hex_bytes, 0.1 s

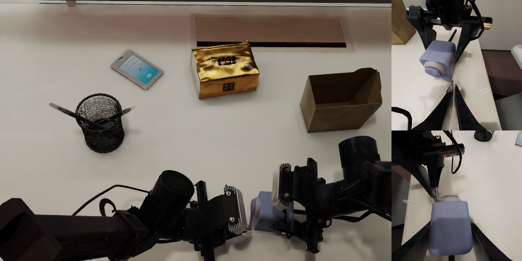R 180 816 299, -70 71 8, 13 2 99, 57. L 110 826 263, 87 49 8, 10 -2 -100, 5. Camera 866, 3 87 50, 100 -3 0

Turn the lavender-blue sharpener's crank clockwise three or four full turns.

8008008008008008007C87E57ED818800800800F1D
